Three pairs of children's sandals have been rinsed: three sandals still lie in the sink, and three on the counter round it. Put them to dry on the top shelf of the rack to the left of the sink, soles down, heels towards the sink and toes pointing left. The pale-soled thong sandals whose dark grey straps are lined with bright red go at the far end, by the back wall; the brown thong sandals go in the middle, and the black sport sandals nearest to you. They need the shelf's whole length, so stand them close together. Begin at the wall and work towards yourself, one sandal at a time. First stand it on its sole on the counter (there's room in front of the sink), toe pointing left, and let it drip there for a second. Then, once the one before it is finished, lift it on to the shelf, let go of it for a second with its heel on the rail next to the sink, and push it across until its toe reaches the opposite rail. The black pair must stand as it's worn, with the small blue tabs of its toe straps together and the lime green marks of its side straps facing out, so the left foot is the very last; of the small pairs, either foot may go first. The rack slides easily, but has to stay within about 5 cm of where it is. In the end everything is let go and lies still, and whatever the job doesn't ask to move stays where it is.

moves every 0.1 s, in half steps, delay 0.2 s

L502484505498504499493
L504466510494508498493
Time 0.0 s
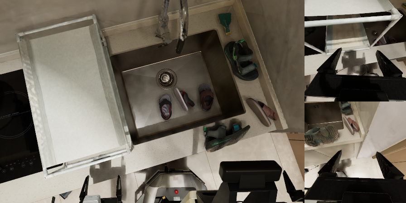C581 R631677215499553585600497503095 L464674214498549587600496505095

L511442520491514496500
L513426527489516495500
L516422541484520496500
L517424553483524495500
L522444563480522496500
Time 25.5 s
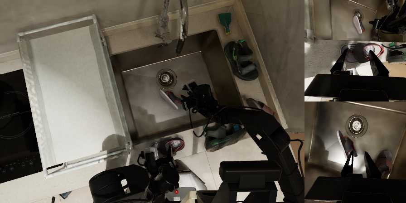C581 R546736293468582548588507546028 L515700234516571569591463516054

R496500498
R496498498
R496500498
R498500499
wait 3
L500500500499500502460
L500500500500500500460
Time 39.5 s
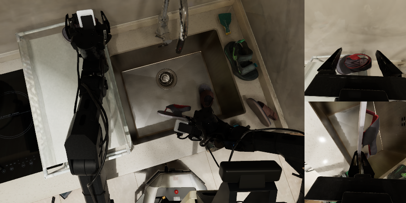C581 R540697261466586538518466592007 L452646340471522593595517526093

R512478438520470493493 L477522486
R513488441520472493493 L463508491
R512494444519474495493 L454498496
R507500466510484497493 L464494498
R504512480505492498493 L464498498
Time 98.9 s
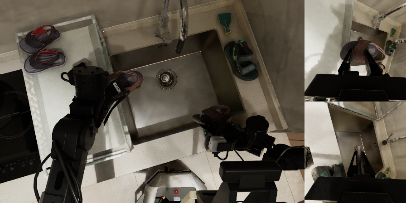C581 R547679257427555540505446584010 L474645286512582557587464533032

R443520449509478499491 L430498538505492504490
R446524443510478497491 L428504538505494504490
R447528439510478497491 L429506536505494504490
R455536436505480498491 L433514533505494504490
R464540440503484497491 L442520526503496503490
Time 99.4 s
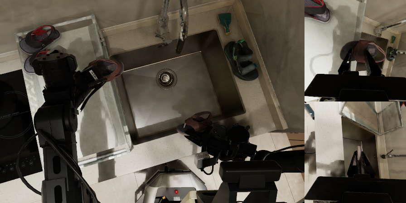C581 R533682247421552532490436576010 L459644294508580560587465535032

R472536447503486497491 L452520522
R481534457501490498491 L470520516503498503490
R491534470501494498491 L485520511
R495530476 L492518503
R496520483 L496506500
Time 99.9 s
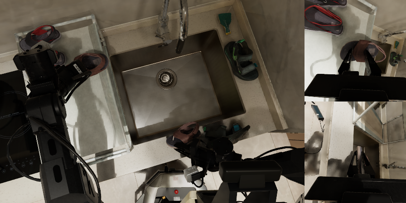C581 R526690236418552526481433572010 L448649299506579561587466536032

R498518488 L497502501
R500516494 L499502502
R502518496 L500504500
R504520495 L502506501
R503518497 L502506501
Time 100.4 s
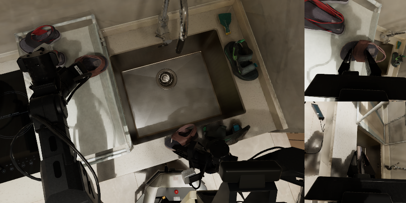C581 R525694234418551526480433571010 L447653299506579561587466536032

R503518497 L502504501
R503514499 L502502501
R503508497
R503504497
R503504497
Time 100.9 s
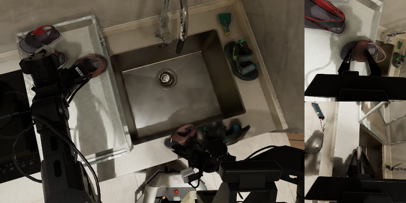C581 R525697234418552526480433571010 L447654299505579562587466536032

R503504497
R503504497
R503504497
R503504499
R503504499
hold
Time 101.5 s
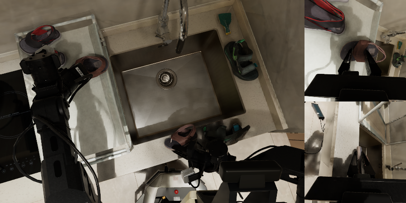C581 R525697234418551526480432571010 L447654299505578562587466536032

R503504499
hold
R502502501498500499540 L500500500500500500540
R500502500500500500540 L500500500500500500540
R499496502502500501530 L499500502500500500540
R496492500501500503511 L499498502500500500536
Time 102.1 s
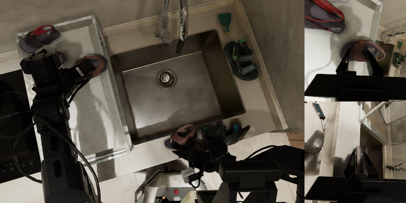C581 R525698234418552525479433571029 L448654299505578562587466536048

R496492500 L500498500500500500521
R496492500 L499498502502500501508
R503486499
R512482496
R520478493
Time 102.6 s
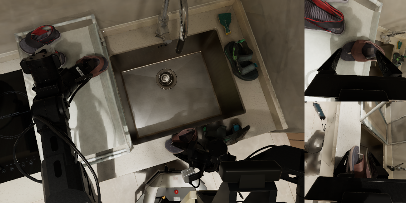C581 R526698233419552525479433571050 L448654299505578562587466535093

R523476492
R526472495 L499492491
R525470497499502502500 L498484484
R528460516494510504500 L498468478
R529454529490514504500 L496460472
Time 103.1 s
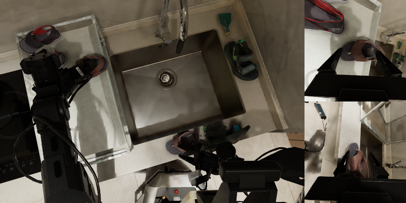C581 R531695232418552525479433572050 L448654299505578562587466535093

R534450549490520504500 L498460480503500503500
R538452561488524504500 L499464487506500507500
R534458559490522504500 L499472491506500507500
R535466562490524504500 L500478496507502509500
R540474566486526503500 L503484499509502510500
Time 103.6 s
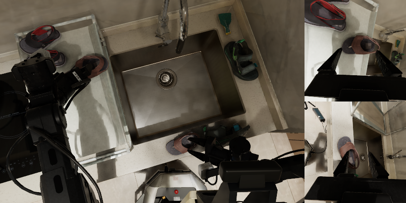C581 R539686239421554530490442581050 L448647294505578563588467535093

R536476560488522502500 L504486500509502510500
R535478562490524503500 L507488503510504513500
R539482563488526502500 L510488508514504514500
R537486558489522500500 L512490507513504512500
R539486559489522500500 L512492507512504513500
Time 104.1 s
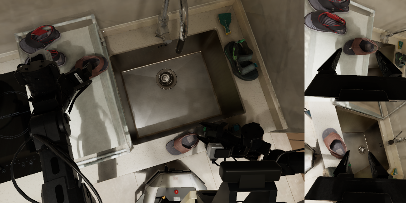C581 R548683253428558538508452588050 L448645295498573568591473532093

R541486562487524501500 L511494511513504516500
R539488559490522503500 L511496509512504513500
R538488561491524501500 L511498509513502512500
R542492561487526499500 L512496513514502514500
R539490557491522501500 L513498512512504513500
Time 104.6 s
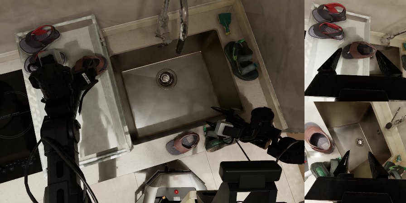C581 R558682266437563544525463589050 L449644298490565575594482528093

R541492558491524501500 L513500512512504513500
R545494559487526501500 L513500512512502513500
R540492555491522501500 L513502510511502511500
R540496555491522501500 L511502509511502511500
R544500557487526501500 L511502511512502513500
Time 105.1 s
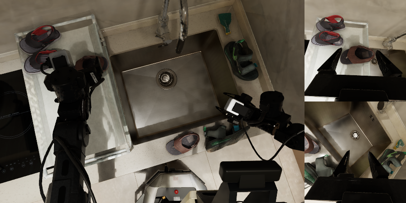C581 R569681279447569550544472585050 L452644301484555582596491525093

R540498555489522500500 L511502511511502511500
R540496555491522501500 L513502510511502511500
R546500558488526502500 L513504512512500513500
R542500552491524501500 L511506509509502510500
R542500550491524501500 L511508509508502512500
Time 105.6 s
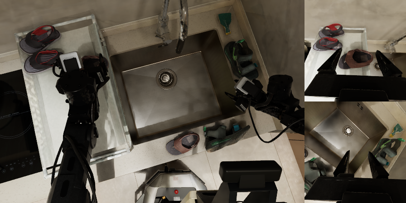C581 R579681291457574552561481577050 L454643304479544587597500524093

R547500554488526502500 L511508511510500513500
R544500551491522501500 L513510510509500510500
R544502551493522501500 L511510511507500509500
R543504548492524503500 L511508511507500509500
R542502545493522501500 L511508509507500509500
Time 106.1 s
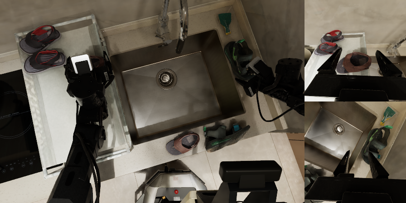C581 R590681303468578553576488564050 L456643306475533591597508524093

R525502530496514500500 L508510506504500506500
R521500524497512501500 L507510505502500505500
R521502522497512503500 L505506504504500506500
R523500522497510501500 L505506504504500506500
R518500518499508502500 L506506502
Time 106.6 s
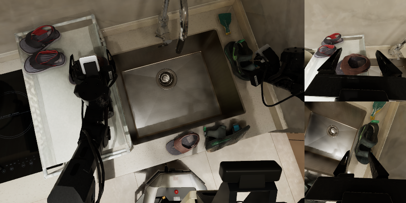C581 R597682311474581553585493552050 L458644308472527592596513525093

R514500514499508502500 L506506502501500503500
R512500513497508501500 L503504503503500503500
R512500513497506501500 L503504503
R512500513499506502500 L504506502501500503500
R513500512499506502500 L504504502
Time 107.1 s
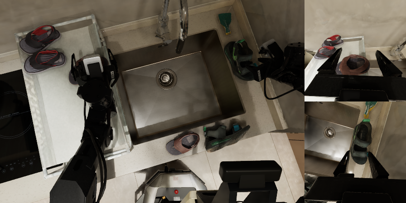C581 R601682314477582553588494546050 L459644309471523593595515526093

R508498507 L502504501
R502498505
hold
hold
hold
